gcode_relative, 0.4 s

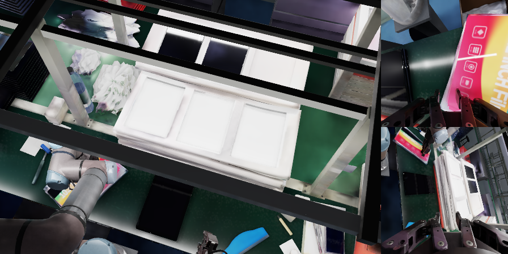R 116 -50 409, 73 14 -67, 69 -17 71, 39. L 301 399 69, 2 -36 -93, 14 93 -35, 39. Camera -91 -73 1493, 44 14 -89, 30 -95 0

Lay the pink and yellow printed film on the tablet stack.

T1 G91 G1 X0.0 Y0.0 Z0.0 A0.0 B0.0 C0.0 S38.2
T2 G91 G1 X-3.7 Y96.4 Z4.7 A11.6 B0.4 C-7.8 S31.1
